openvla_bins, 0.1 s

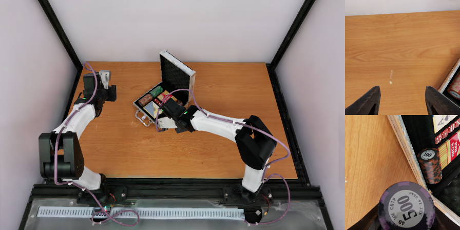R 34 17 989, -2 -5 100, -26 -96 -5, 40. L -292 -123 992, 6 -37 93, 100 6 -4, 46. Camera 952, -1 -52 -85

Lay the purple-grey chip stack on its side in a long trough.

120 123 130 129 134 117 80 128 128 128 128 128 129 131
